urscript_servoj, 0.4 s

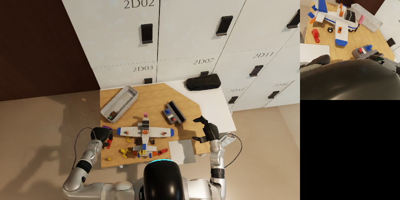R joints 7 -34 -15 -12 -9 6 17, 293 -207 154, 32 83 -46, 92 -14 37, 71, tips -33 41 131, -34 122 127, -56 43 54. L joints -30 89 -57 -11 -4 7 4, 273 237 111, -8 -16 -98, 94 -35 -2, 16, tips 6 72 129, 2 94 130, 43 42 58. Camera -32 39 1115, 47 -3 -88, -7 -100 0
servoj([0.1244, -0.5850, -0.2603, -0.2110, -0.1601, 0.0997, 0.3048]) # right
rq_move(64) # right
set_thumb([-0.033, 0.041, 0.131]) # right
set_index([-0.034, 0.122, 0.127]) # right
set_middle([-0.056, 0.043, 0.054]) # right
servoj([-0.5268, 1.5562, -0.9941, -0.1884, -0.0692, 0.1303, 0.0654]) # left
rq_move(211) # left
set_thumb([0.006, 0.072, 0.129]) # left
set_index([0.002, 0.094, 0.130]) # left
set_middle([0.043, 0.042, 0.058]) # left

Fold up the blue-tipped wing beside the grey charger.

servoj([0.1443, -0.3485, -0.1482, 0.0439, -0.3077, -0.3271, -0.0536]) # right
rq_move(44) # right
set_index([-0.034, 0.123, 0.127]) # right
servoj([-0.5705, 1.5922, -0.9538, -0.2224, -0.0839, 0.1000, 0.0171]) # left
rq_move(255) # left
